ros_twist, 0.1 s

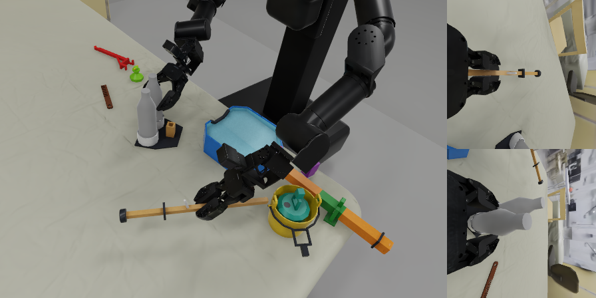R 510 -102 105, 84 12 -53, 14 -99 -1, 61. L 639 338 107, 60 -35 -72, -52 -86 -1, 14. Camera 989 687 865, -52 -46 -72, -75 65 13

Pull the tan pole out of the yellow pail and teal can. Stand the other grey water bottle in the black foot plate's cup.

right_twist: {linear: {x: -0.003, y: -0.003, z: 0.013}, angular: {x: -0.02, y: 0.01, z: -0.02}}
right_gripper: {position: 0.020}
left_twist: {linear: {x: 0.000, y: 0.000, z: 0.000}, angular: {x: 0.00, y: 0.00, z: 0.00}}
left_gripper: {position: 0.000}
